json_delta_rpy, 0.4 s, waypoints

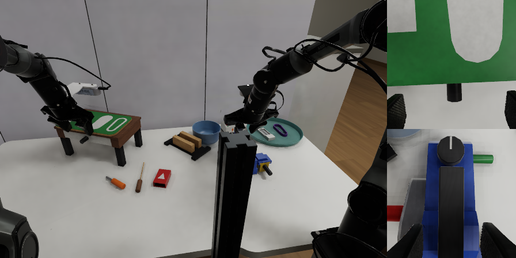R 365 -205 130, 43 1 -90, 5 -100 1, 41. L 446 307 142, 29 -16 -94, -45 -89 1, 74. Camera -224 70 498, 85 -16 -50, -18 -98 0

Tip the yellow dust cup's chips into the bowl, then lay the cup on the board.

{"right": {"position": {"x": 7.7, "y": 1.2, "z": -17.8}, "rotation": {"roll": 0.1, "pitch": 0.2, "yaw": -0.5}, "grip": 0.43}, "left": {"position": {"x": -4.3, "y": 5.8, "z": 12.7}, "rotation": {"roll": 0.1, "pitch": -0.3, "yaw": 0.4}, "grip": 0.75}}
